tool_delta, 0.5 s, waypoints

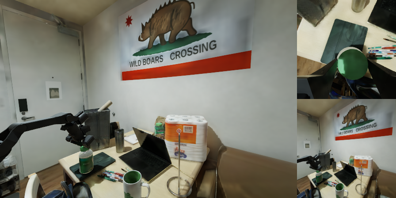R -415 375 734, 17 89 42, 93 0 -38, 58. Camera 558, 0 10 100, 100 1 0

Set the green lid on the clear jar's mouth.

R499500503500501500494
